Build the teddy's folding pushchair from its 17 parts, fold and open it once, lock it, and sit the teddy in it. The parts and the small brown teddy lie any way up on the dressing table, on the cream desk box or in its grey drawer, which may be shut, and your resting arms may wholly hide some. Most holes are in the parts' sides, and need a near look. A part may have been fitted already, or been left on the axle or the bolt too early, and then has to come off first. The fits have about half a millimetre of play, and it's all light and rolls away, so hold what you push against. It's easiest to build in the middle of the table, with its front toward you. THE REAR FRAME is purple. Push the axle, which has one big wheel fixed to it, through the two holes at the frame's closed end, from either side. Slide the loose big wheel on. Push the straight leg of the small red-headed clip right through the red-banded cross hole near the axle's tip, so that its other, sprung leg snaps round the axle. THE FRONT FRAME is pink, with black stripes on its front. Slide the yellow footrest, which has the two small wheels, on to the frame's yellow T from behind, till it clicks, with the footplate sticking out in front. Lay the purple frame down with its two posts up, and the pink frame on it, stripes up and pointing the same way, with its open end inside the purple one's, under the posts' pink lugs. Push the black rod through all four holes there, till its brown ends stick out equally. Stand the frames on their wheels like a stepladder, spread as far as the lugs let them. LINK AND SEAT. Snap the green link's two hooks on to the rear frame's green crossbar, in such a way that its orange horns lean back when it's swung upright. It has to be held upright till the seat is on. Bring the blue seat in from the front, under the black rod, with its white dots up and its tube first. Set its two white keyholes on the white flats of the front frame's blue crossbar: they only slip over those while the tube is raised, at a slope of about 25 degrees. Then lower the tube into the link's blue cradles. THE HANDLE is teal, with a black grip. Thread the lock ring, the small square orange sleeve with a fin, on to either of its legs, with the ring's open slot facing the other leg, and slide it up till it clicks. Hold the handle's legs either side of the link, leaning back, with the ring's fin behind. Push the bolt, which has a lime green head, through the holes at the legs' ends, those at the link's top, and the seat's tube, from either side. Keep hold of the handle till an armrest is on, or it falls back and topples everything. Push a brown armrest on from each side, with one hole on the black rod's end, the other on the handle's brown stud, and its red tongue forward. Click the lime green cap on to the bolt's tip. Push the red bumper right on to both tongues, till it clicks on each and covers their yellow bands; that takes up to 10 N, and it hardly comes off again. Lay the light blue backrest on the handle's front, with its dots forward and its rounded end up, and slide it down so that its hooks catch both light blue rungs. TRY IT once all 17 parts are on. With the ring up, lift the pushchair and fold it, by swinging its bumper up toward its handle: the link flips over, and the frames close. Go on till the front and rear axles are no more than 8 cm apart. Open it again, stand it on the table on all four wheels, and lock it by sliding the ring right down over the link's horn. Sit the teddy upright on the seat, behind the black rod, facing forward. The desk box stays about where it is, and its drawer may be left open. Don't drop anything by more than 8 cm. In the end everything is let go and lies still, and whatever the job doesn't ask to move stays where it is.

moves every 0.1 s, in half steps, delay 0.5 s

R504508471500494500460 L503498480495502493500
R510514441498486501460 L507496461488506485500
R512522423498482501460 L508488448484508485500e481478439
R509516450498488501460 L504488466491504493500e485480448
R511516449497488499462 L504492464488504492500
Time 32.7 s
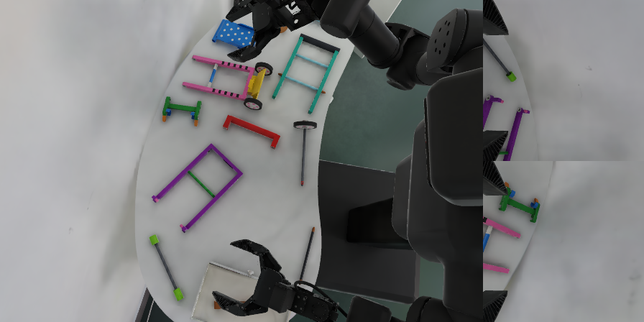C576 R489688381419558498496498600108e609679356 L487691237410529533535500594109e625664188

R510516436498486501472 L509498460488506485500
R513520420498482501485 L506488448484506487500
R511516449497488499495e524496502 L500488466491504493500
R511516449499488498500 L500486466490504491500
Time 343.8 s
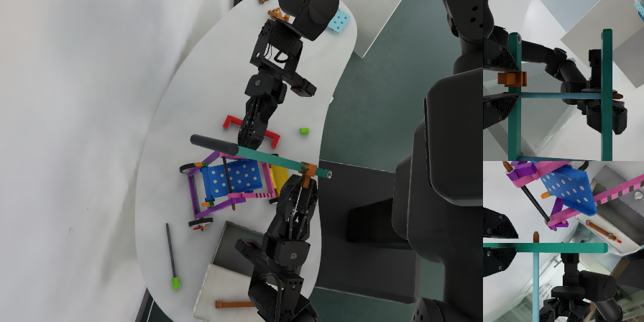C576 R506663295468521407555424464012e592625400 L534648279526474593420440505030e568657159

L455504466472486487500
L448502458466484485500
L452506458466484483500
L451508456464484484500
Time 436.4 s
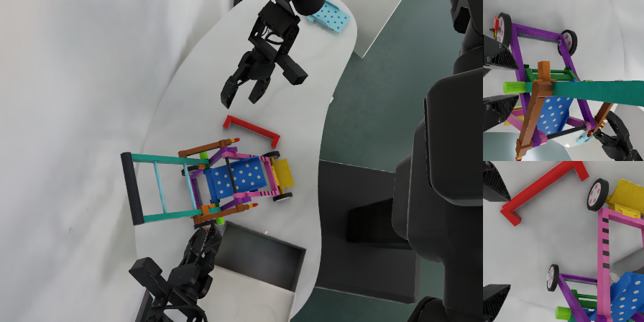C576 R499705338461578451431440459098e595619401 L485693257523559578580443520034e522597171

R539514575518502502500
R522508554511502502500
R522508554511502502500
R532510563516500503500
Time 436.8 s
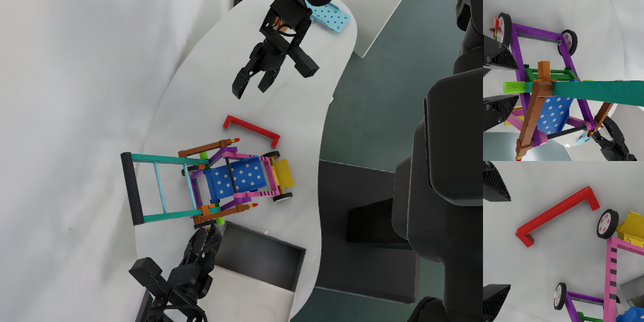C576 R506707347462582457432444453098e602616402 L485693257523559578580443520034e522597171

R541514574518502502500
R524506551511502502500
R524506553511502502500
R532510563516502503500
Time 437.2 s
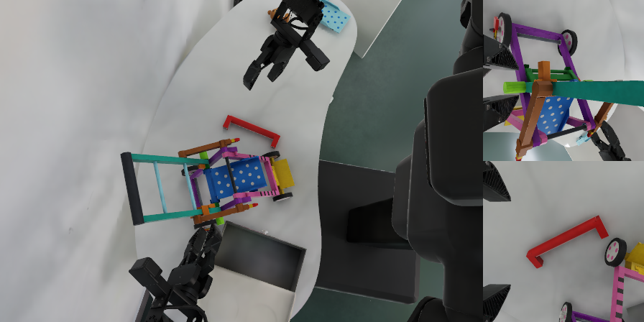C576 R514710356462585464433448447098e609614402 L485693257523559578580443520034e522597171

R542514576518502502500
R526506552511502502500e518474496
R525506555511502502500e516472496
R535510564516500503500
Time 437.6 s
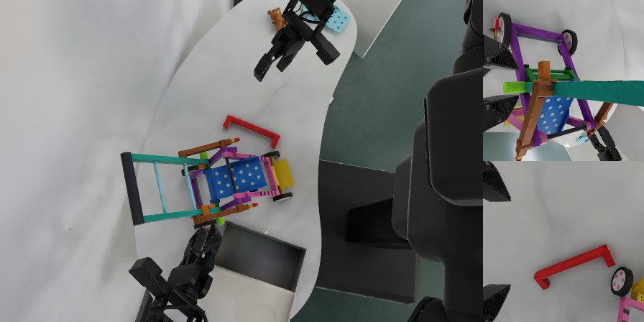C576 R521712365462588471434452442098e615611401 L485693257523559578580443520034e522597171

R545514575520502501500
R527506554513502501500
R526506552513502501500
R533508565516500503500
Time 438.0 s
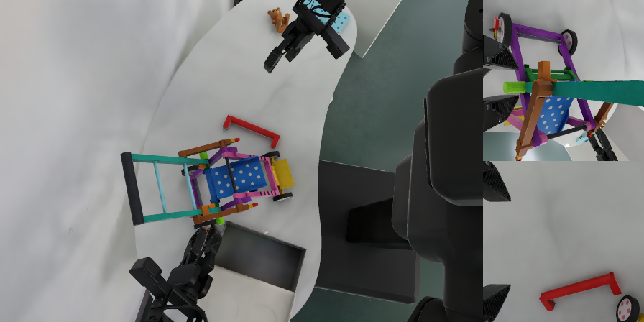C576 R528714374462590478435457437098e620607400 L485693257523559578580443520034e522597171

R543510576518500502500
R528506556513502501500
R528506558513504501500
R534508566516500503500
